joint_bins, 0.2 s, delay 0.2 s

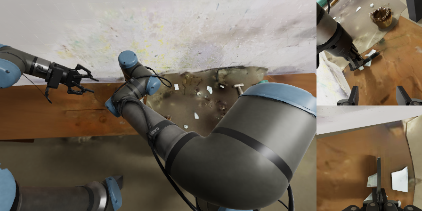R joints -46 -125 -89 -55 91 52, 571 68 22, 0 0 -100, -14 -99 0, 5. L joints -62 -106 -99 -94 52 168, 546 259 181, -6 -73 -68, -78 46 -43, 55. Camera 240 -38 736, 33 -2 -95, -4 -100 1

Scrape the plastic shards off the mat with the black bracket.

128 130 128 126 128 128 0 128 128 128 128 128 128 164
